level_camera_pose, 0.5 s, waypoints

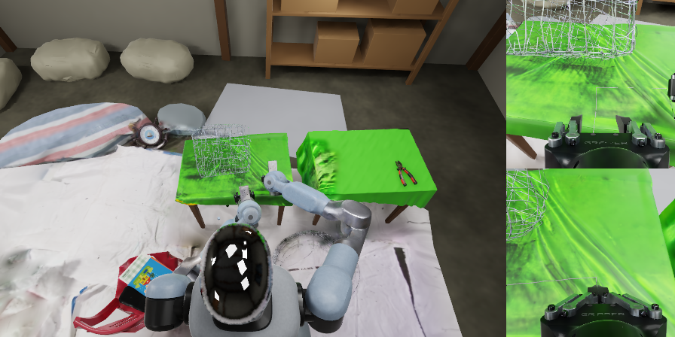R 54 1230 760, -5 82 56, 100 2 7, 1. L -80 1168 642, -14 70 70, 98 1 18, 50. Camera 1261, -2 83 56, 100 3 0
R513808440495582556600502507001 L480792410486570570598501518050

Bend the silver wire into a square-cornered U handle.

R515810449496582557600501505000 L480792408487571569598500519050
